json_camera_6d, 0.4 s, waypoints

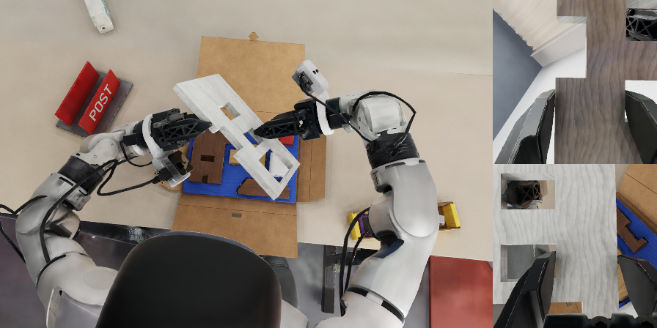R 35 -63 604, -89 14 43, 37 -34 87, 50. L -51 -65 531, 90 -13 -41, 36 -33 87, 50. Camera 684, 0 -29 -96
{"right": {"position": [0.035, -0.063, 0.604], "rotation": [-0.271, -0.929, -0.253, 0.366, -0.342, 0.866], "gripper": 0.050}, "left": {"position": [-0.051, -0.065, 0.531], "rotation": [0.247, 0.935, 0.255, 0.355, -0.332, 0.874], "gripper": 0.050}}

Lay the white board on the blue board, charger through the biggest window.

{"right": {"position": [0.034, -0.063, 0.603], "rotation": [-0.273, -0.928, -0.253, 0.357, -0.342, 0.869], "gripper": 0.033}, "left": {"position": [-0.052, -0.065, 0.529], "rotation": [0.247, 0.934, 0.256, 0.362, -0.335, 0.870], "gripper": 0.067}}
